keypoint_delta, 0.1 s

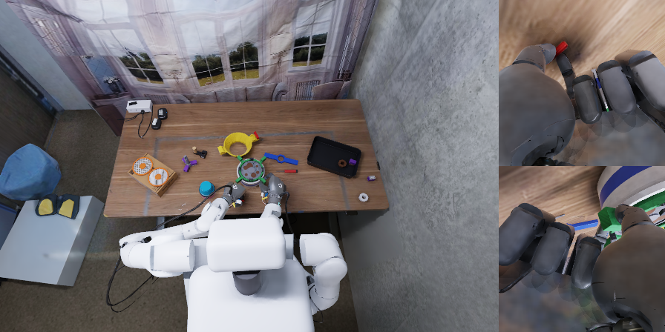R 59 1245 558, -40 82 42, -71 1 -70, 13, tips -45 -155 228, -46 -176 229, -17 -148 130, 6 -146 128, 25 -145 122. L -49 1316 480, -9 100 2, 14 0 99, 4, tips -71 158 214, -73 170 215, -37 148 124, -17 150 123, 3 155 118. Camera 1335, -1 89 46, 100 1 0

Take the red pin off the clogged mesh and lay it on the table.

R500500500491500491509500509t500500500i500500500r500500500 L501509498499500494500500503t500500500i500500500m500500500r500500500
